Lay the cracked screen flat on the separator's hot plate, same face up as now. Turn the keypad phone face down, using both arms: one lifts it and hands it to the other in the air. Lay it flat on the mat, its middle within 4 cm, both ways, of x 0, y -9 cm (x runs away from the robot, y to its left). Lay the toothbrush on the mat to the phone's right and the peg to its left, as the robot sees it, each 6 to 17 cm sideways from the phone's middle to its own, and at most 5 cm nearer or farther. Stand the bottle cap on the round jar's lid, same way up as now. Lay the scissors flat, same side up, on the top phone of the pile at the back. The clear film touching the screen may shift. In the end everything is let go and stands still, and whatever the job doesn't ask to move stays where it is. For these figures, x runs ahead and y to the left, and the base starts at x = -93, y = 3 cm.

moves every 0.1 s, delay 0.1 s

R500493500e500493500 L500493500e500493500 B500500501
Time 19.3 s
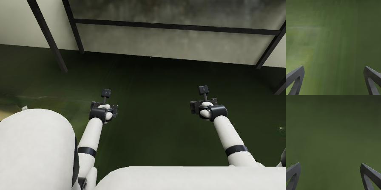C546 R586657383512565575598480501089e577604265 L449661380488569572598521497089e458605264

R500484501e500486501 L502486500e500486500
R500478502e500480501 L502480500e500480500
R500476501e500478501 L502479500e500479500
R500477501e500478500 L502479500e500479500
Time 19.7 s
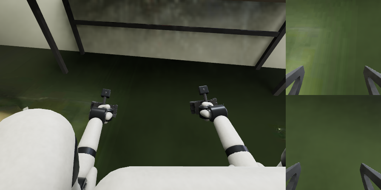C545 R585654384512565575598480501089e576602266 L448658381488569572598521497089e457602265

R500477501e500479500 L502479500e500479500
R500477501e500478500 L502479500e500479500
R500477501e500478500 L502479500e500478500
R500476501e500478500 L502478500e500478500
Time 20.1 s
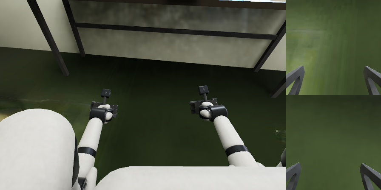C545 R583653385512565575598480501089e574601268 L446657383488569572598521497089e455601267

R500477501e500478500 L502478500e500478500
R500477501e500478500 L502478500e500479500
R500477501e500478500 L502479500e500479500
R500477501e500478500 L502479500e500479500
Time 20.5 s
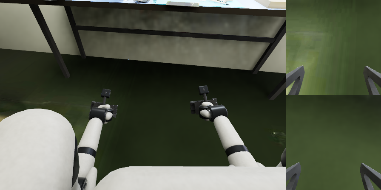C545 R585656381513565575598480501089e576604263 L448660378488569572598521497089e456604263

R500477501e500478500 L502479500e500478500
R500477501e500478500 L502479500e500478500
R500478500e500478500 L502478500e500478500
R500478500e499479500 L502478500e500478500
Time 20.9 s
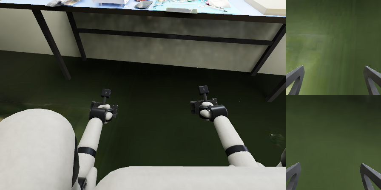C545 R585656385513565575598480501089e576604267 L448660382488569572598521497089e456604267

R500478500e499479500 L502478500e500479500
R500477501e500478500 L501479500e500479500
R500477501e500478500 L501479500e500479500
R500477501e500478500 L502479500e500478500
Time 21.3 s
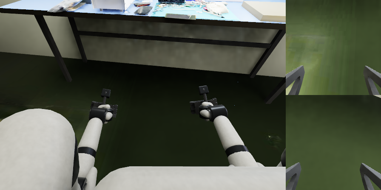C546 R584656383511565575598480503089e577603265 L447660378487569572598521498089e458604263

R500477501e500478500 L502479500e500478500
R500477500e500478500 L502478500e500478500
R500478500e500478500 L502479500e500479500
R500477501e500479500 L502479500e500479500
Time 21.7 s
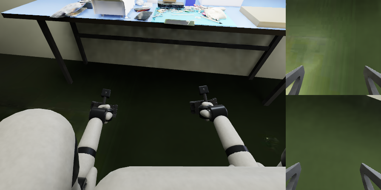C546 R582659383512565575598480502089e574607265 L445663379487569572598521497089e455607264

R500477501e500479500 L502479500e500479500
R500477501e500478500 L502478500e500478500
R500477501e500478500 L502478500e500478500
R500477501e500478500 L502479500e500478500
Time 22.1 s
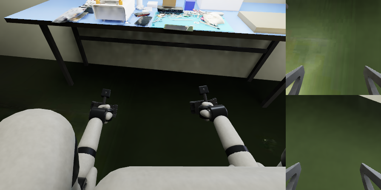C545 R581655386512565575598480501089e572603269 L444659383488569572598521497089e453603268

R500477501e500478500 L501479500e500479500
R500478500e500478500 L501478500e500478500
R500478500e499478500 L501478500e500478500
R499478500e500478500 L501478500e500478500
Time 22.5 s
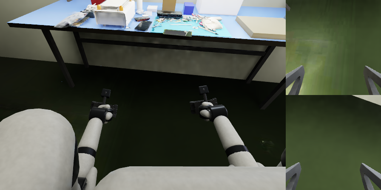C545 R586654382511565575598480503089e579602264 L449658377487569572598521498089e460602261

R500477501e500479500 L501479500e500479500
R500478501e500479500 L501479500e500479500
R500477501e500479500 L501479500e500479500
R500477500e500478500 L501478500e500478500
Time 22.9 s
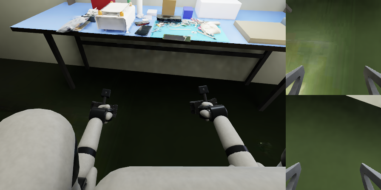C545 R582654384513565575598480501089e573602266 L446659381488569572598521496089e454603266

R500477501e500478500 L500478500e500478500
R500477501e500478500 L501478500e500478500
R500477501e500478500 L500479500e500478500
R500478500e500478500 L500479500e500478500
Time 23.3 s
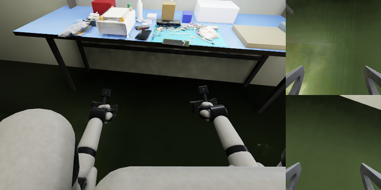C544 R584651392513565575598480501089e575599274 L447655390488569572598521497089e456599274

R500478500e500479500 L500478500e500478500
R500478500e500479500 L500478500e500479500
R500477501e500479500 L500479500e500479500
R500477501e500478500 L500479500e500478500
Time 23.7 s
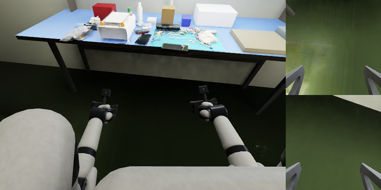C545 R580651385512565575598480502089e573599267 L444656381487569572598521498089e453600266

R500477501e500478500 L500479500e500478500
R500477501e500478500 L501478500e500478500
R500477500e500478500 L500478500e500478500
R500478500e500478500 L501478500e500478500
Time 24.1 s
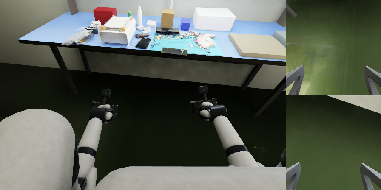C545 R583648385512565575598480502089e575596267 L447653382488569572598521497089e456597267

R500477501e500478500 L501478500e500478500
R500477501e500479500 L500479500e500479500
R500478500e500479500 L501479500e500479500
R500478501e500478500 L500479500e500478500
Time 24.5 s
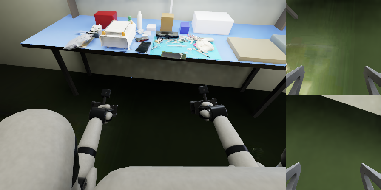C546 R586657381513565575598480501089e577605264 L449662379488569572598521496089e457606264

R500477501e500478500 L500478500e500478500
R500478500e500478500 L500478500e500478500
R500478500e500479500 L501478500e500478500
R500477500e500478500 L500478500e500478500
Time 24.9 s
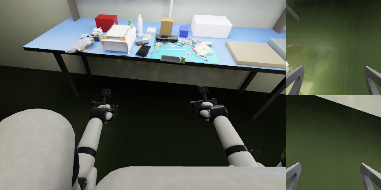C545 R586652388511565575598480503089e579600270 L449656383487569572598521498089e460601268

R500483501e500484500 L500485500e500484500
R500490501e500491500 L500492500e500492500
R500495501e500497500 L500497500e500497500
R500497501e500498500 Le500498500
